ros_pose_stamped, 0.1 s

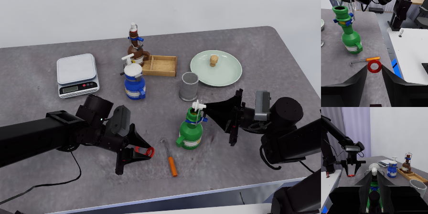R 264 -147 190, 37 93 6, 93 -37 0, 13. L 197 24 104, -11 -80 -59, -99 8 8, 33. Camera -117 14 717, 60 -6 -80, -10 -100 0
right_pose: {position: {x: 0.2636, y: -0.1467, z: 0.1899}, orientation: {x: -0.567, y: -0.385, z: -0.603, w: 0.409}}
right_gripper: {position: 0.0131}
left_pose: {position: {x: 0.1971, y: 0.0240, z: 0.1043}, orientation: {x: 0.618, y: -0.642, z: 0.283, w: 0.355}}
left_gripper: {position: 0.0333}

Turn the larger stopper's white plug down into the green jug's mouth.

right_pose: {position: {x: 0.2636, y: -0.1467, z: 0.1901}, orientation: {x: -0.565, y: -0.386, z: -0.604, w: 0.408}}
right_gripper: {position: 0.0067}
left_pose: {position: {x: 0.2163, y: 0.0022, z: 0.1301}, orientation: {x: 0.595, y: -0.583, z: 0.336, w: 0.440}}
left_gripper: {position: 0.0262}
